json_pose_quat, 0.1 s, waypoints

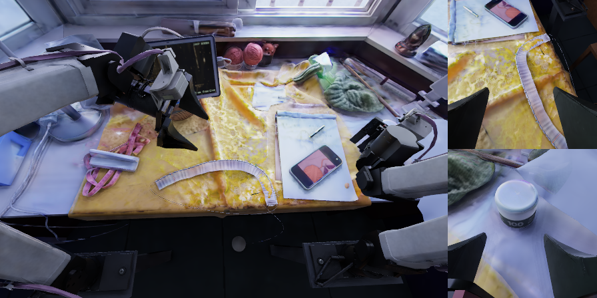R 322 -503 36, 63 -73 -25, -76 -65 1, 81. L 292 47 171, -27 -90 -33, -96 28 1, 87. Camera 55 4 547, 44 -3 -90, -4 -100 2
{"right": {"position": [0.322, -0.503, 0.036], "rotation": [0.257, 0.720, -0.327, 0.556], "gripper": 0.081}, "left": {"position": [0.292, 0.047, 0.171], "rotation": [0.467, 0.492, -0.650, 0.342], "gripper": 0.087}}

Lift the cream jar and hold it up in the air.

{"right": {"position": [0.331, -0.506, 0.040], "rotation": [0.253, 0.716, -0.323, 0.564]}, "left": {"rotation": [0.469, 0.491, -0.650, 0.342]}}
